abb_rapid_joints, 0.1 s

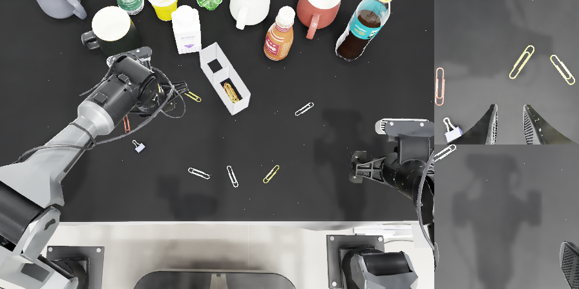R joints 1 52 -42 -3 62 4, 197 -312 151, 41 -2 -91, -3 -100 1, 98. L joints -34 103 -79 5 59 -51, 341 111 82, 17 -4 -98, 27 -96 9, 20. Camera 54 -5 893, 24 -1 -97, -3 -100 0
T_ROB_R: MoveAbsJ [0.8,52.1,-41.8,-3.3,61.8,4.4], vmax, fine, tool0;
T_ROB_R: g_MoveTo 97.9;
T_ROB_L: MoveAbsJ [-34.1,103.4,-79.0,5.1,58.9,-51.2], vmax, fine, tool0;
T_ROB_L: g_MoveTo 19.9;

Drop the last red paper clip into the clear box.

T_ROB_R: g_MoveTo 98.2;
T_ROB_L: MoveAbsJ [-29.5,100.5,-73.3,4.9,57.7,-44.1], vmax, fine, tool0;
T_ROB_L: g_MoveTo 20.5;
